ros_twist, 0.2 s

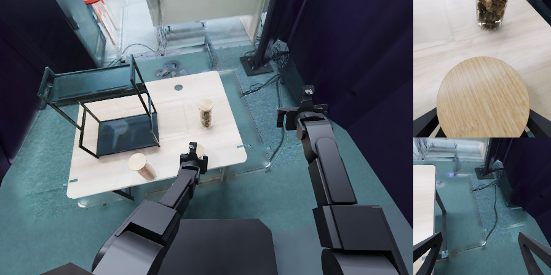R 601 -274 268, 83 -11 -55, -4 -99 15, 99. L 528 84 45, 76 -11 -64, -13 -99 1, 65. Base. Camera 218 25 790, 47 2 -88, -1 -100 -2

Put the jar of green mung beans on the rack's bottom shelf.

right_twist: {linear: {x: 0.000, y: 0.000, z: 0.000}, angular: {x: 0.00, y: 0.00, z: 0.00}}
right_gripper: {position: 0.099}
left_twist: {linear: {x: 0.007, y: 0.018, z: -0.001}, angular: {x: 0.01, y: 0.00, z: 0.03}}
left_gripper: {position: 0.024}
cmd_vel: {linear: {x: 0.000, y: 0.000}, angular: {z: 0.00}}
